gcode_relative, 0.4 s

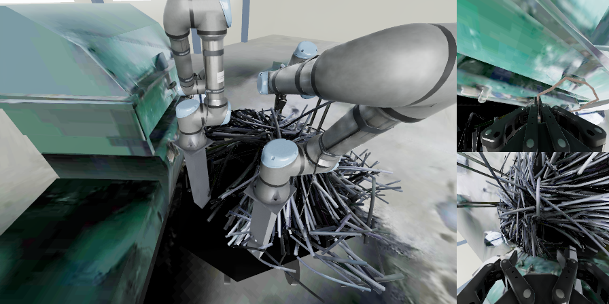R 343 -40 424, 29 40 -87, -75 -48 -47, 88. L 197 557 334, -25 71 -65, 64 63 44, 4. Camera -483 -446 846, 57 51 -65, 66 -75 0

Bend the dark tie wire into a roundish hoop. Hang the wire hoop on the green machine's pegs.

T2 G91 G1 X-4.3 Y4.3 Z0.4 A0.4 B-0.1 C1.1 S0.0
